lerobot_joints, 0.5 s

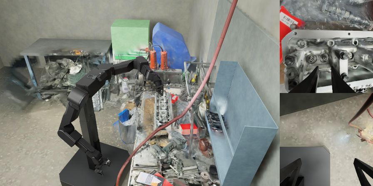R joints 23 8 -3 -79 -7 4 30, 313 -271 -328, 44 0 -90, 0 -100 0, 99. L joints 86 -54 -83 105 108 67 -53, 611 288 168, 41 -8 -91, 27 -94 20, 23. Torso joints 12. Base. Camera 980 -1190 1214, -30 77 -56, 93 36 0
{"right_j1.pos": 22.6, "right_j2.pos": 8.2, "right_j3.pos": -2.6, "right_j4.pos": -78.8, "right_j5.pos": -7.4, "right_j6.pos": 4.0, "right_j7.pos": 30.5, "right_grip.pos": 99, "left_j1.pos": 86.3, "left_j2.pos": -53.7, "left_j3.pos": -82.8, "left_j4.pos": 105.4, "left_j5.pos": 107.5, "left_j6.pos": 66.7, "left_j7.pos": -53.1, "left_grip.pos": 23, "t1.pos": 11.6, "forward.pos": 0.0, "left.pos": 0.0, "turn_left.pos": 0.0}

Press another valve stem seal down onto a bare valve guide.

{"right_j1.pos": 22.6, "right_j2.pos": 8.2, "right_j3.pos": -2.6, "right_j4.pos": -78.8, "right_j5.pos": -7.4, "right_j6.pos": 4.0, "right_j7.pos": 30.5, "right_grip.pos": 99, "left_j1.pos": 97.4, "left_j2.pos": -58.9, "left_j3.pos": -88.0, "left_j4.pos": 105.1, "left_j5.pos": 104.3, "left_j6.pos": 60.6, "left_j7.pos": -64.1, "left_grip.pos": 24, "t1.pos": 11.6, "forward.pos": 0.0, "left.pos": 0.0, "turn_left.pos": 0.0}
